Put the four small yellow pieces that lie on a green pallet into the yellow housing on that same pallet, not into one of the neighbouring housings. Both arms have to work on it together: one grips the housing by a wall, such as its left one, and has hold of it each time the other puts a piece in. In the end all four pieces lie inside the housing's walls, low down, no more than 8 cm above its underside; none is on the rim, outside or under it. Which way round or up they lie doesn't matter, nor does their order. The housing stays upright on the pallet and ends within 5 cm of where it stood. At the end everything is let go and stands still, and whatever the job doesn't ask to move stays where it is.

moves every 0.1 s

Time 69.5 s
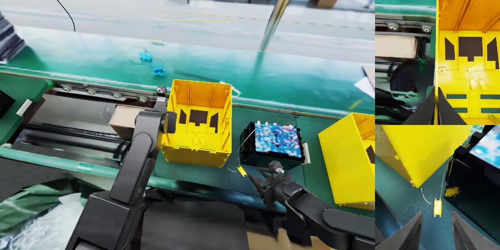C561 R558649284461564566586499551038e632571234 L481632329508584554599500486003e444610234

R509542494496501497500
R495529498
R489520500
R493511501
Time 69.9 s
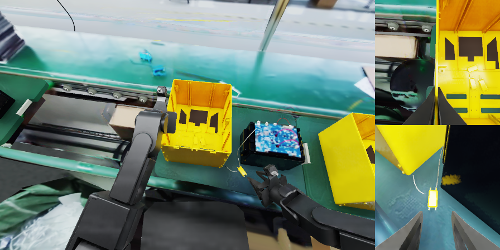C561 R559658284462566565586498551038e630575235 L481632329508584554599500486003e444610234

R495506499
R494505496
R494504496
R494504496
R494504496
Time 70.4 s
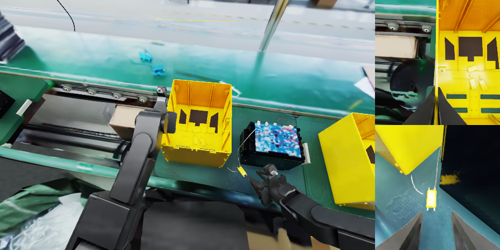C561 R559659285463566565586499551038e629575235 L481632329508584554599500486003e444610234

R494503497
R497502498
hold
hold
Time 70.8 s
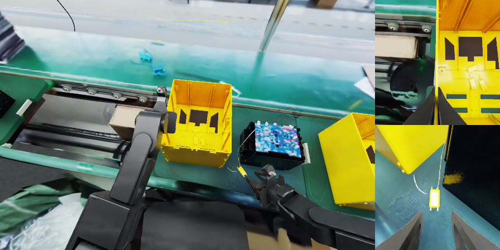C561 R558660284462566565586500550038e628577235 L481632329508584554599500486003e444610234

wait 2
R494504504
R489507507500501501500
R489505508
R494505508
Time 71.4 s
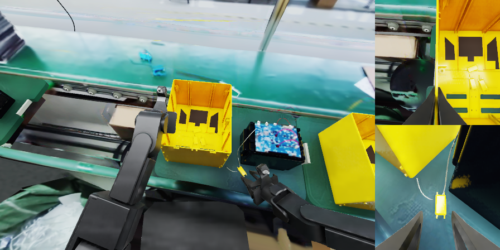C561 R554662286462566565587501550038e626580236 L481632329508584554599500486003e444610234

R500506509
R499505510
R497504507
R498503506
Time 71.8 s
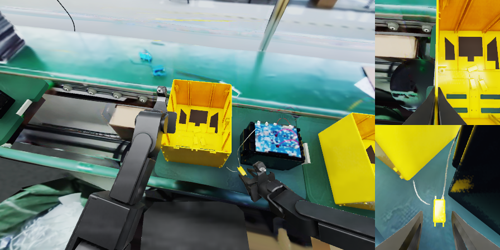C561 R553665288462566565587501550038e624581237 L481632329508584554599500486003e444610234

R499503505
R500503505
R500504503
R500504502
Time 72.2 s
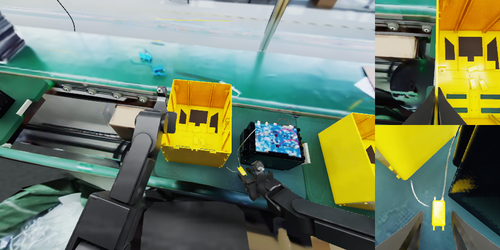C561 R553666289462566565587501550038e623582238 L481632329508584554599500486003e444610234

R500502502501501500472
R500500502500501500472
R498499500499500500485
R497499499499500501494
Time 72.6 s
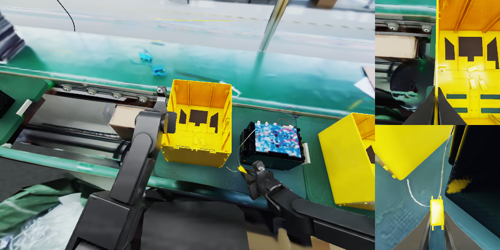C561 R554667290463565566587500549017e623583238 L481632329508584554599500486003e444610234

R497498499499500501494
R497498499500499500494
R497498499500499500504
R497499499
R497499499
R497499499
R497498499
R497498499
R497499499
R497499499
R497498499
R497498499
R497499499
R497499499
R497498499
R499492496
R500486493500500501500
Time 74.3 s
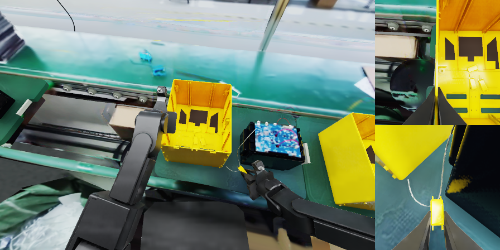C561 R553666290463566566587501549017e623582237 L481632329508584554599500486003e444610234

R502473489500501500500
R507464485500502499500
R504449489501502500500
R497440493501503500500
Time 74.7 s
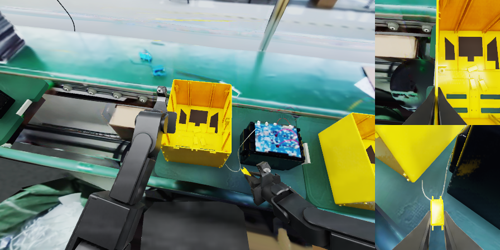C561 R554654285467568566590500544017e627578235 L481632329508584554599500486003e444610234

R486429504503504502500
R482425511503505503500
R480427525503505502500
R478430536503505502500
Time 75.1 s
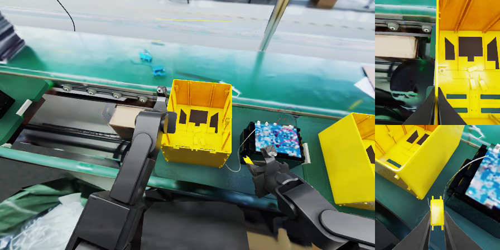C561 R549630290476570567593498536017e627577239 L481632329508584554599500486003e444610234

R471440548502505503500
R462452549499504503500
R459468556499503501500
R457483556496503500500
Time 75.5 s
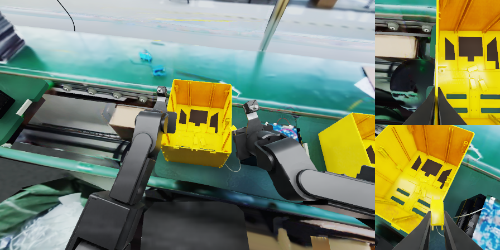C561 R534614309478574564595502531016e614582259 L481632329508584554599500486003e444610234

R457503552492504496500
R454511549491504496500
R459523541488504495500
R466530536486505494500
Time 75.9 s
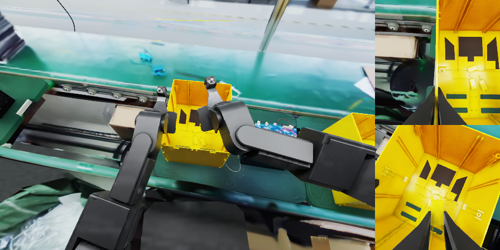C561 R515620326484585551596502528016e592585279 L481632329508584554599500486003e444610234

R484538530485505494500
R495542525484505494500
R514549518484507493500
R520552514484506494500
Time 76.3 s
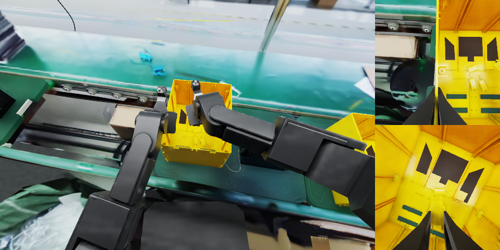C561 R511638332491595529597502525016e581585284 L481632329508584554599500486003e444610234

R522550509486505495500
R521545507489505495500
R514537503492503497500
R510531502494503498500
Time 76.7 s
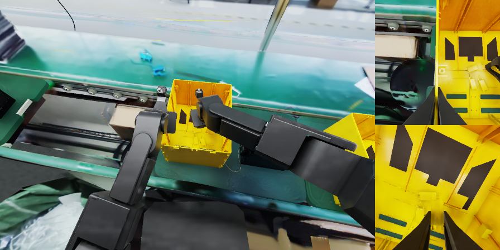C561 R516654335495599516597501523016e577586284 L481632329508584554599500486003e444610234

R507523500495503498500
R506518499496502499500
R503509499
R504504499
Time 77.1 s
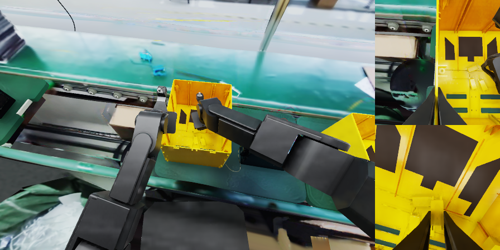C561 R517660335497599512598501522016e575587285 L481632329508584554599500486003e444610234

R503501499
R502501499
R502501499
R502501498
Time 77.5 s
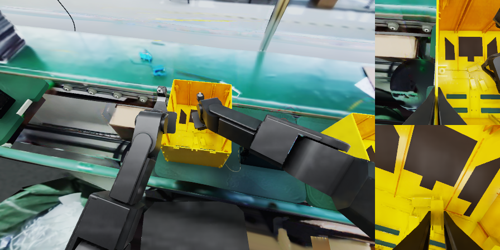C561 R517660335497599512598501521016e575587284 L481632329508584554599500486003e444610234

hold
hold
R501499501
R501499501
R501499501
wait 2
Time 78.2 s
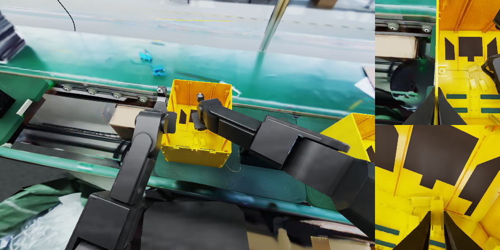C561 R517660335496599512598501521016e575587284 L481632329508584554599500486003e444610234

R501499501500500499514
R501499501500500499514
R500498501501500500509
R499498500
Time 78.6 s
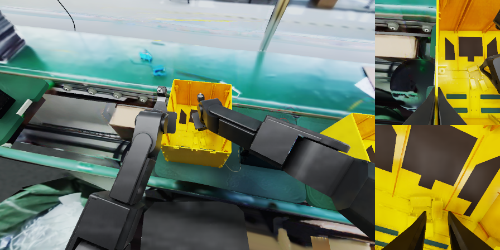C561 R518660335497599512598501521029e575587284 L481632329508584554599500486003e444610234

R499498500
hold
R499492500
R498485501503500500500
R494472508507499501500
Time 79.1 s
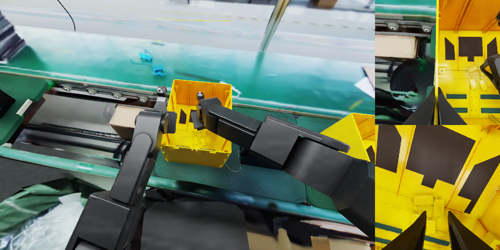C561 R516657335497599514598501520029e575587284 L481632329508584554599500486003e444610234

R492466510508498502500
R491455519512498502500
R490448524515499502500
R489444519518498504500 L500499500500500500534
